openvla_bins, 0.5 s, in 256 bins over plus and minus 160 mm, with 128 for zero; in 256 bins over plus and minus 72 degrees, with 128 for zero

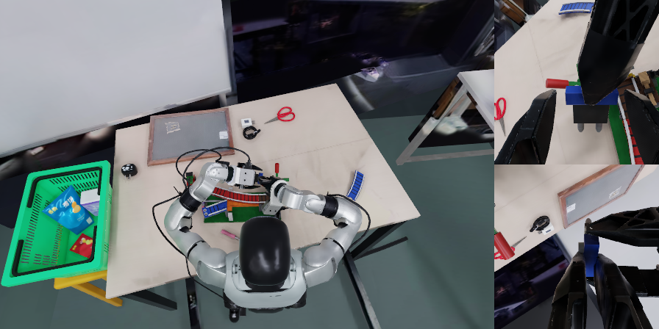R 49 49 970, -48 -28 83, -84 -13 -53, 9. L 38 46 974, 84 14 53, -13 99 -5, 51. Camera 1095, -2 -51 -86

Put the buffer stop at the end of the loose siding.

128 128 128 128 128 128 0 134 129 132 128 128 128 159
